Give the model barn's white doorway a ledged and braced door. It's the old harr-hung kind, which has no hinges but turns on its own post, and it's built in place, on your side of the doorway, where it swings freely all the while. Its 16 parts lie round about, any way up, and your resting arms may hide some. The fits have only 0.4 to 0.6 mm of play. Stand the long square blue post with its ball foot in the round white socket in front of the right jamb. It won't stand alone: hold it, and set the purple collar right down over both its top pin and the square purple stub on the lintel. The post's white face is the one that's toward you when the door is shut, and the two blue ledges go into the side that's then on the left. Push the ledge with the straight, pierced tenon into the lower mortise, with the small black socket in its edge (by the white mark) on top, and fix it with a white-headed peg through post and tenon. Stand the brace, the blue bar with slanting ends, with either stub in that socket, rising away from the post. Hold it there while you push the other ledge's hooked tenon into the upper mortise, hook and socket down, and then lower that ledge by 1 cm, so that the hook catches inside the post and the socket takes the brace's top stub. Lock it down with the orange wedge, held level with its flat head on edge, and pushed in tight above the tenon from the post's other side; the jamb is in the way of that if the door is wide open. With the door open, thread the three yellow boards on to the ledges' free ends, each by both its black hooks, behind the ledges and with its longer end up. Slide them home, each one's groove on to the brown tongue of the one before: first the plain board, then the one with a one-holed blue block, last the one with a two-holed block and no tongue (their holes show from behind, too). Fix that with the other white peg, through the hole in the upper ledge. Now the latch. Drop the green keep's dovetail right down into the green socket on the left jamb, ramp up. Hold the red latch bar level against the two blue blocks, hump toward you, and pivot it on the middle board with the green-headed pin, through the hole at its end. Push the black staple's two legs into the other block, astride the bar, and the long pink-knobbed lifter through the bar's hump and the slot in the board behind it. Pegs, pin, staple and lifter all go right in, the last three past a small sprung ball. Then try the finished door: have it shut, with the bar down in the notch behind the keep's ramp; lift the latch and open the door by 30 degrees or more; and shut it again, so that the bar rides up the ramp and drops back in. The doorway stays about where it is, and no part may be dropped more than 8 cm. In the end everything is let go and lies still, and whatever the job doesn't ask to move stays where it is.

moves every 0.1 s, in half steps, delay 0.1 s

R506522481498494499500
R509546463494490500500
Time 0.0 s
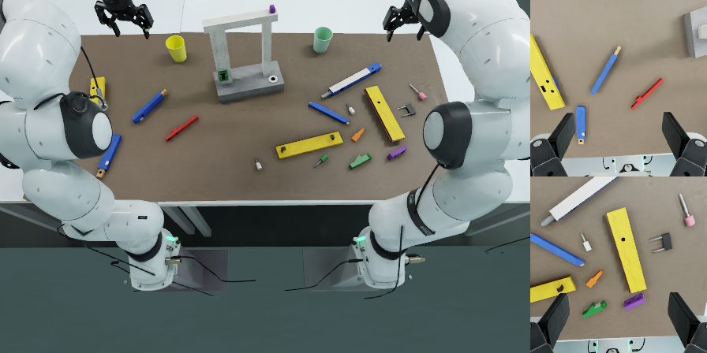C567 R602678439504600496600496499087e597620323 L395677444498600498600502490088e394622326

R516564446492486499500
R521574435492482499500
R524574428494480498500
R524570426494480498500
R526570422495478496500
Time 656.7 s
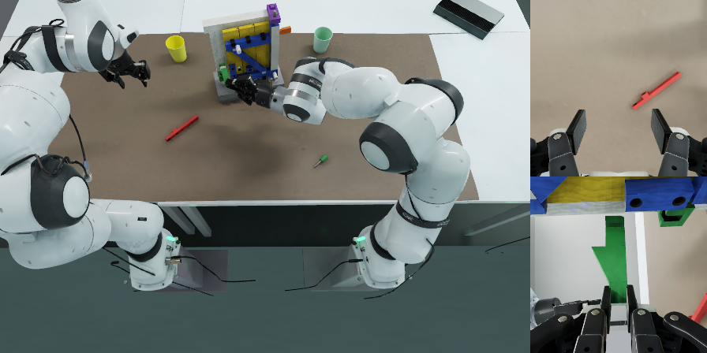C567 R462715433410503543501600496016e566630334 L390702419499599511600500508069e392620292

R484526524507508503490
R486520518507506503490
R487514516507506503490
R489514517507506503490
R489514517507506503490
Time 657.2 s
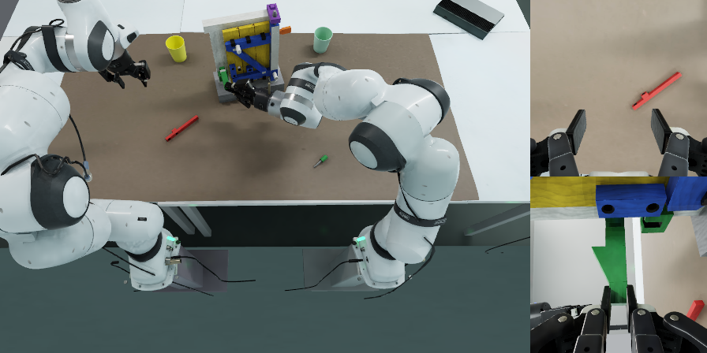C567 R461720433410503543502600496016e563633336 L390702419499599511600500508069e392620292

R489514517509506504490
R490510520509508504490
R490506520507508503490
R490502518507508503490e494510515
R490498518507506503490e496508514
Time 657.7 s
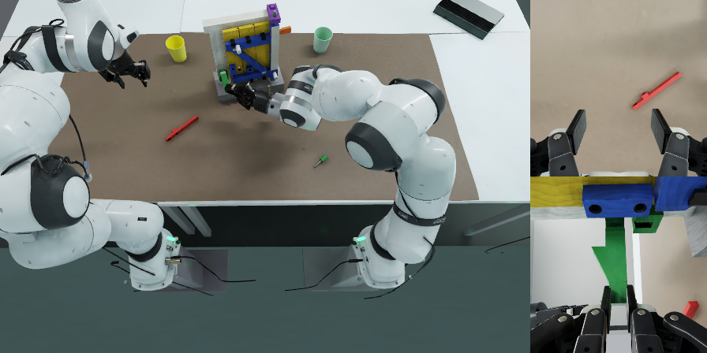C567 R461722433410503543502600497016e562634337 L390702419499599511600500508069e392620292

R490496518507506503490
R494496519507506503490
R493498517506506502490
R494502510
R494504504
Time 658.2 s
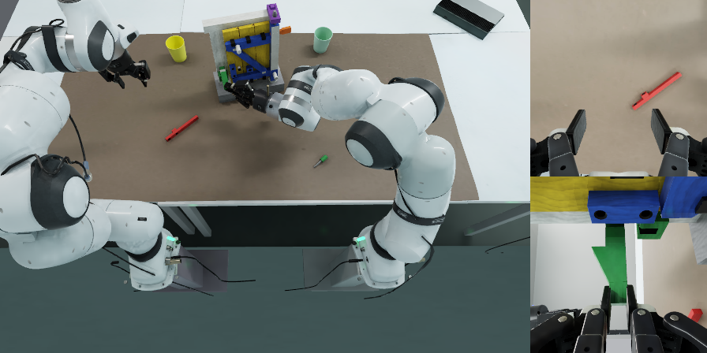C567 R460722435411501546500600500016e562634338 L390702419499599511600500508069e392620292

hold
hold
R502496501
R503496499
R503496499
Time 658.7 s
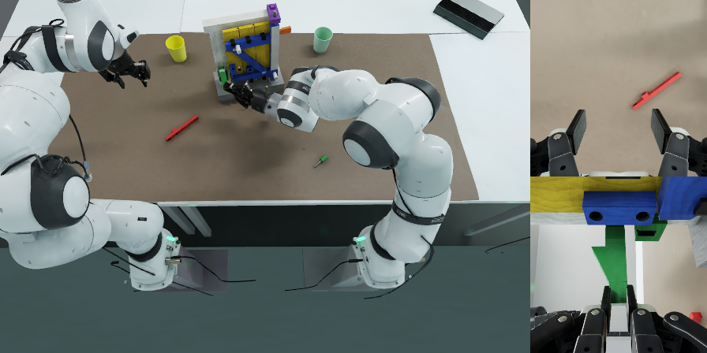C567 R460722436411500546500600500016e561635338 L390702419499599511600500508069e392620292

R502496496
R502496496
R502496496
R502496496
R502496496
R502496496
R502496496
R502496496
R503498497
R503498499
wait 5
R504506495
R505512493
R507514494498502499490
R504514495
R502510496
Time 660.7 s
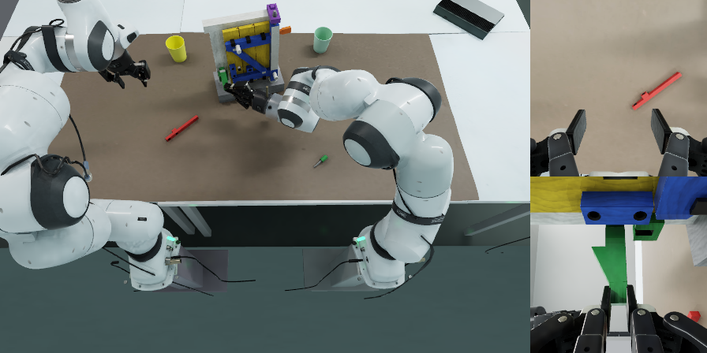C567 R460723435411501546501600499016e561635338 L390702419499599511600500508069e392620292

R501508498
R498506499
R498506499
R498504499
R498504499
R498504499
R498504499
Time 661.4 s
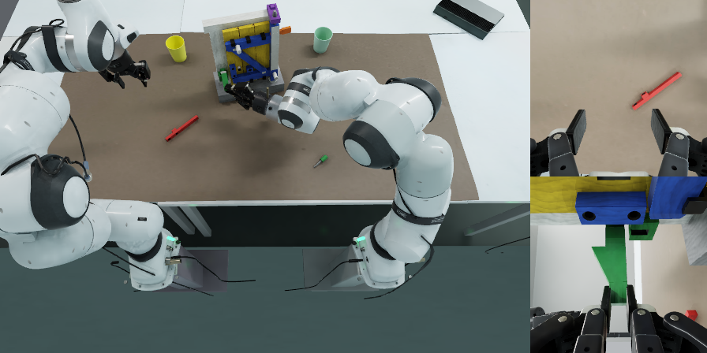C567 R460724435412501547501600499016e561635338 L390702419499599511600500508069e392620292

R497504501
hold
R497504501
R497504501
R499504502
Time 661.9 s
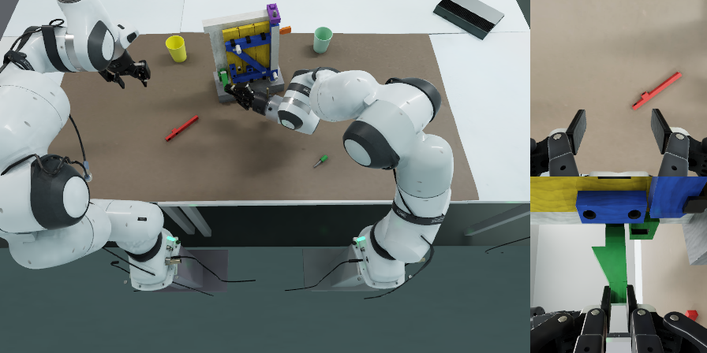C567 R460724435412500547500600499016e561635338 L390702419499599511600500508069e392620292

R499504502
R499504502
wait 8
R498498504
R496498505
R496498505
R496500505
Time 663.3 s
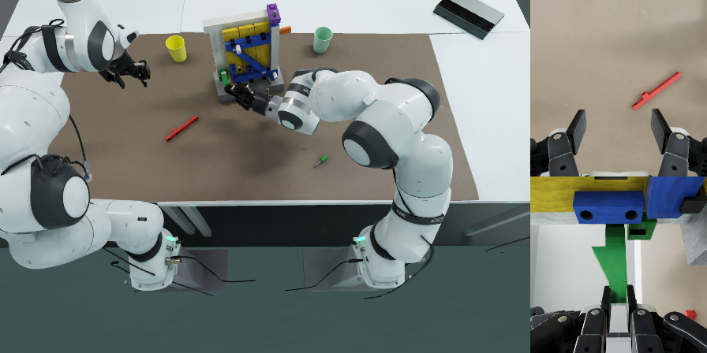C567 R460724435412500547500600499016e561635339 L390702419499599511600500508069e392620292

R496500505
R497502503
R497502503
R497502503
R497502503
R497504503
R499504502
hold
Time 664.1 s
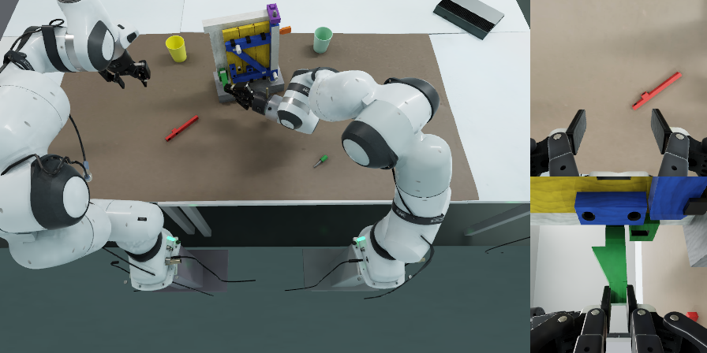C567 R460724436412500547500600500016e560635339 L390702419499599511600500508069e392620292

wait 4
R501502498
R501506498
R501508498
R501512498
R500514500
R500514500
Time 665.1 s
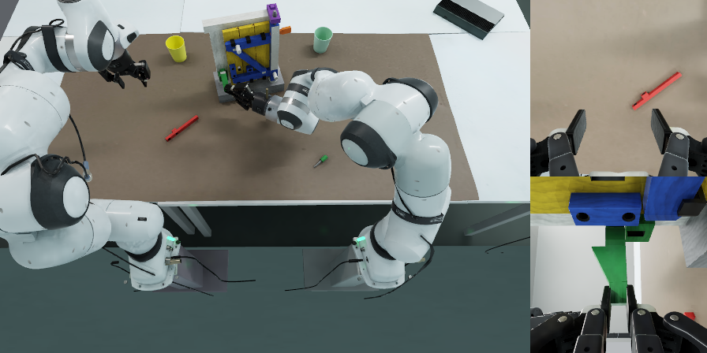C567 R460725436412501547501600499016e560636339 L390702419499599511600500508069e392620292

R500510500
R500510500
R500510500
R500510500
R500510500
R500510500
R501510498
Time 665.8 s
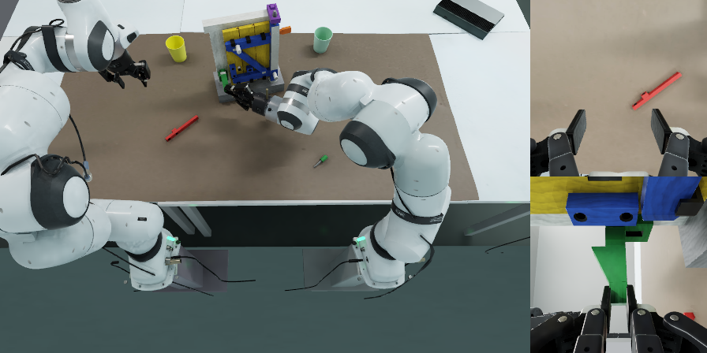C567 R460725436412500547500600500016e559636339 L390702419499599511600500508069e392620292

R501510498
R501510498
R501510498
R501510498
R501508498
R501508498
R501508498
R501508498
R501506498
R501506498
R501506498
R501506498
R501506498
R501506498
R501508498
R501508498
R501510498
R501510498
R501510498
R501510498
R501510498
R501510498
R501510498
R501510498
R501510498
R501510498
R501510498
R501510498
R501510498
R501510498
R501510498
R501502498
R501496498
R502496496
R502496494
R502496494
R505496493
R505496493
R505496493
R505496493
R505496493
R505496493
R505496493
R505496493
R505496493
R505496493
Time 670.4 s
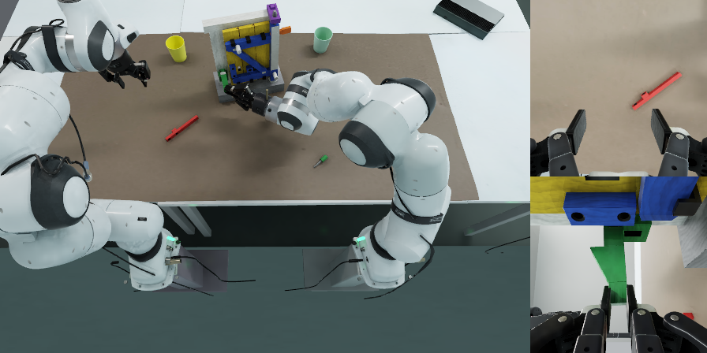C567 R460726436412500547500600500016e559636339 L390702419499599511600500508069e392620292

R505496493
R505496493
R505498493
R502498494
R501496498
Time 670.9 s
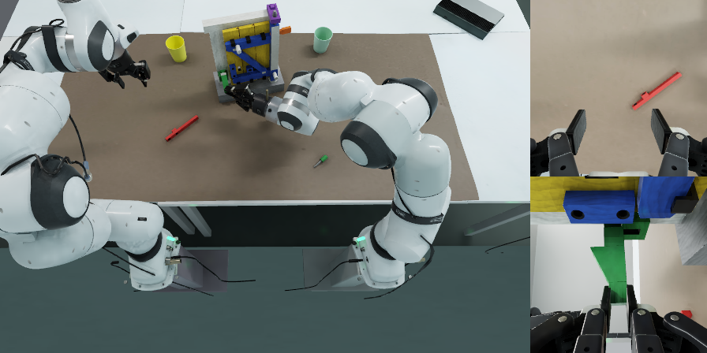C567 R460726435412501547501600499016e560636339 L390702419499599511600500508069e392620292

R502494501
R502494501
R502494501
R502494501
R502494501
R502494501
R502494501
R502494501
R502494501
R502494501
R501494503
R501496503
R501496503
R499496502
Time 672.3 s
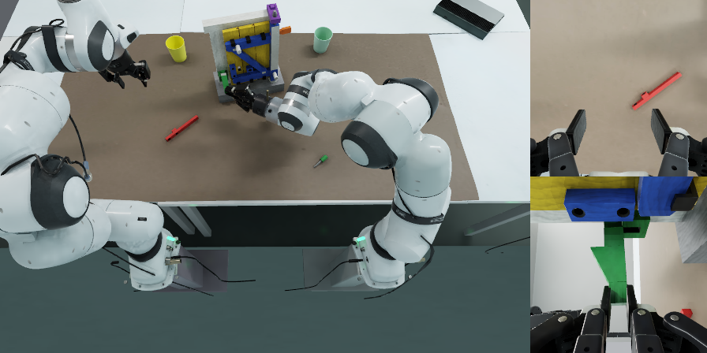C567 R460726435412501547500600499016e560636339 L390702419499599511600500508069e392620292

R499498502
R498498504
R498498504
R498498504
R497498503
R497498503
R497498503
R497498503
R497498503
R497498503
R497498503
R497498503
R492498499
R491500496
R491500496
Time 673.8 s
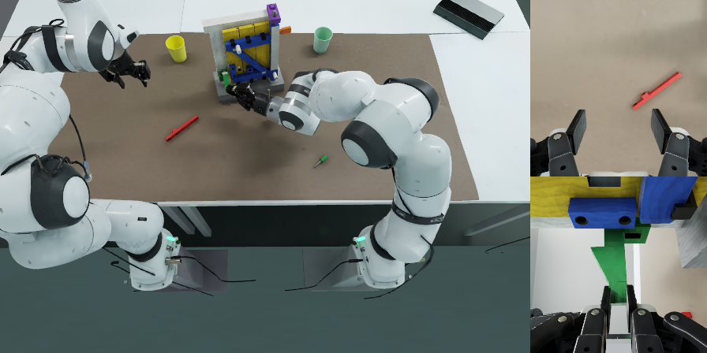C567 R461726436412501547500600499016e560635339 L390702419499599511600500508069e392620292

R491500496
R492498499
R494498500
R495500502
hold
hold
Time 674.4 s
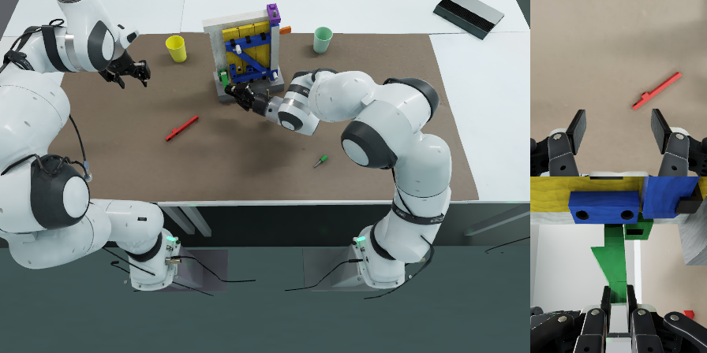C567 R460725435412500547500600500016e560636339 L390702419499599511600500508069e392620292

R499504502
R499504502
R501508503
R501512503
R501516503
R501518503
R501516503
R499512502
R501510503
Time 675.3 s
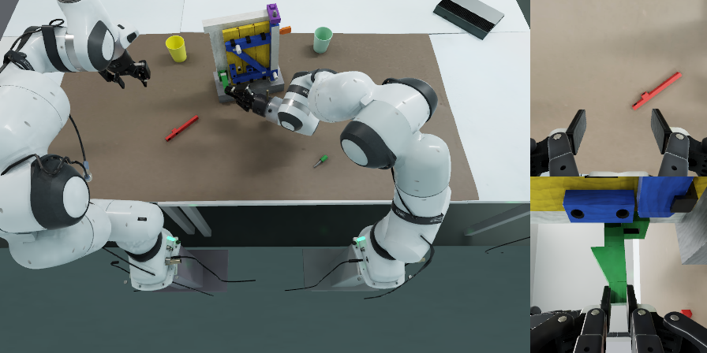C567 R460726435412501547500600499016e560636339 L390702419499599511600500508069e392620292

R500510504
R500510504
R500510504
R500510504
R501510503
R501506503
R502504501
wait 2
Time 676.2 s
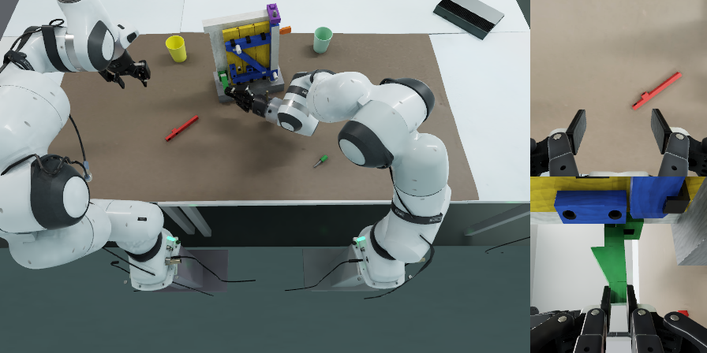C567 R460728435411501546501600499016e559637340 L390702419499599511600500508069e392620292

R502496501
R502496501
R502496501
R502496501
R502496501
R502496501
R502500501
R503504499
R501510498
R501514498
R501518498
R501522498
R501520498
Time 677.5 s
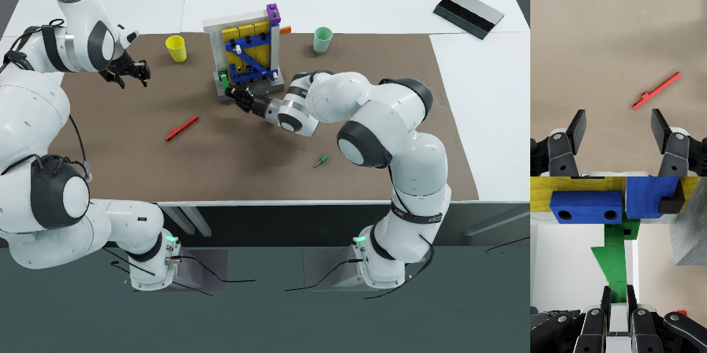C567 R460729435411500546500600499016e558637340 L390702419499599511600500508069e392620292

R501518498
R502516496
R502516496
R501514498
R502514496
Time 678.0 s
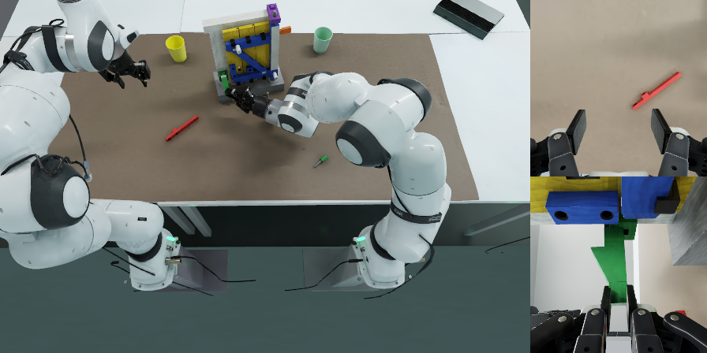C567 R460730435411500546499600499016e558638341 L390702419499599511600500508069e392620292

R502512496
R502510496
R502510496
R502508496
R502508496
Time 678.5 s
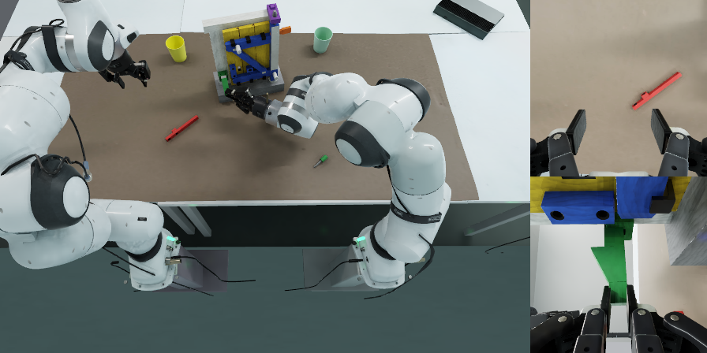C567 R460730435412500547499600499016e557638341 L390702419499599511600500508069e392620292

R502506496
R502506496
R502506496
R502506496
R502506496
R502506496
R502506496
R502506496
R502506496
R502504496
R502502496
R501500498
R501500498500500500514
R501500498500500500512
R501500498500500500512
R501494498
R499484502
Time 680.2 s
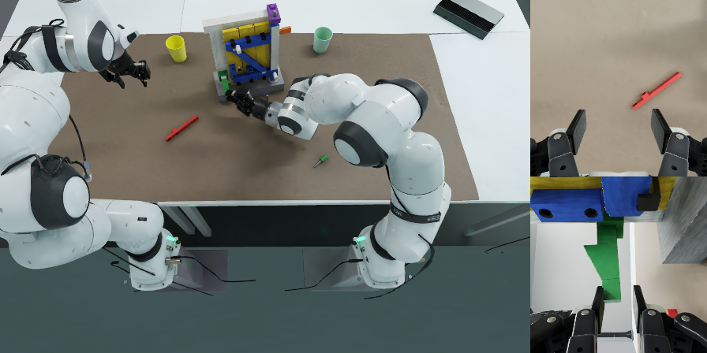C567 R460732435412501547500600499028e557639341 L390702419499599511600500508069e392620292

R501484503
R501484503
R499484502
R499484502
R499484502
R501486503
R501490503
R502496501
hold
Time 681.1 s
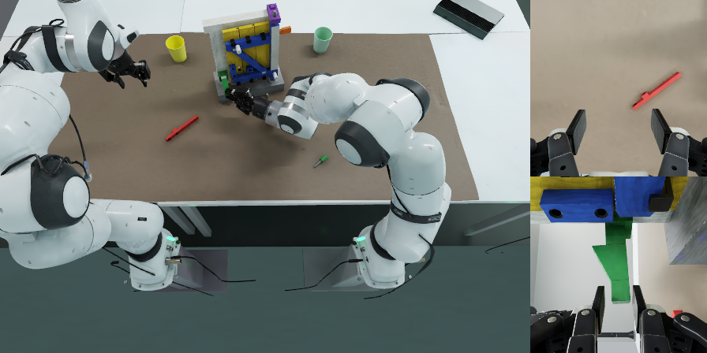C567 R460730435412499547499600500028e558638341 L390702419499599511600500508069e392620293

hold
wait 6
R523502486 L521522502493514501495
R546502473 L542542504488526504495
R546498473 L542544504488528504495
R558490464 L553556507483536504493
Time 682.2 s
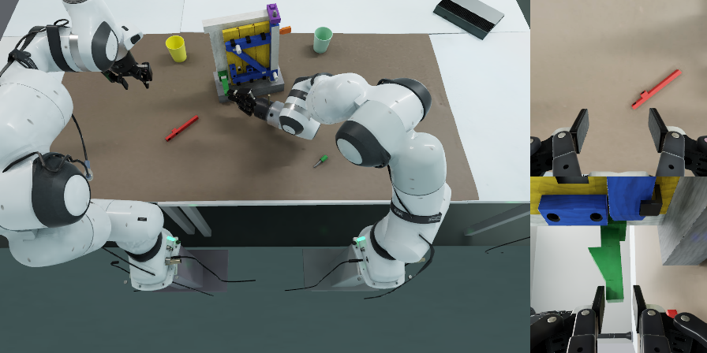C567 R464733434412502548501600499028e559637340 L393706419498600507600502501064e392620295

R563484457 L556560510482542506493
R554482459 L545544512485536505493
R535484467501494503500 L548548514484538506490
R517484475501494503500 L552552515484542506491
R504484480503492503500 L540540512487536505491
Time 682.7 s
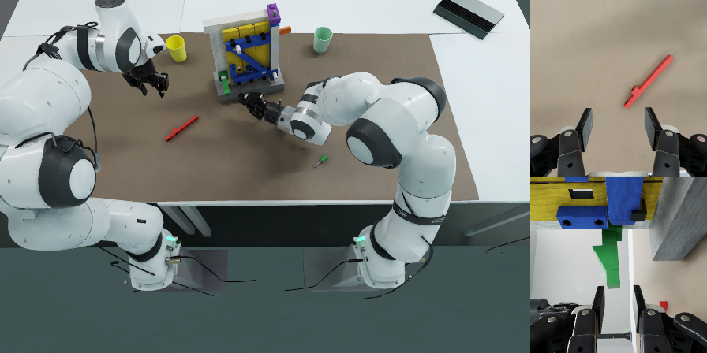C567 R472732431413502550501600498028e564633338 L403716420496600499598503481048e393619305

R524486469489490495500e543474485 L545546512484538506490
R550486453478490486500e570456466 L546550515484542508490
R553482455475492487500 L538540512486536507490
R565468447469492487500 L545546512484538508495
R571468439463492485500 L548552514482542508500
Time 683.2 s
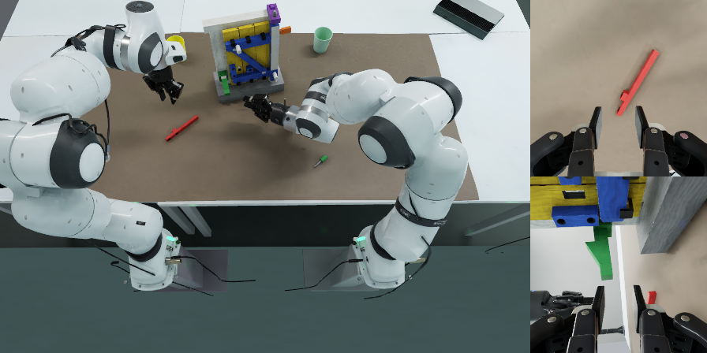C567 R479732427413513547509599489028e570629335 L412725421492599491592504461038e396620315

R558476444467492486500 L538540512484536506500
R563476442465492485500 L540548512484538508500
R568482440461492484500 L542554513481542509500
R557488450469494487500 L535544510484536506500
R562486450467494486500 L538550512482538508500
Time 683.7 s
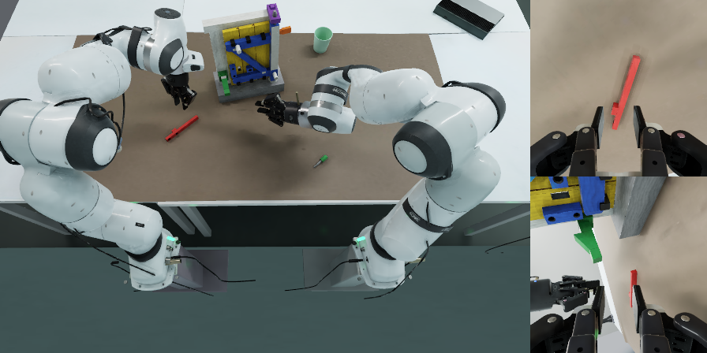C567 R490730419414532540521593471028e582623326 L420734422487598486583503444034e399622325

R569490444464494483500 L540556512482542508500
R559492453467494486500 L532546511484536506500
R564488451466496484500 L520530508489526506500
R571492445464496483500 L506510507494516504500
R559494453469498485500 L496496505497510503500
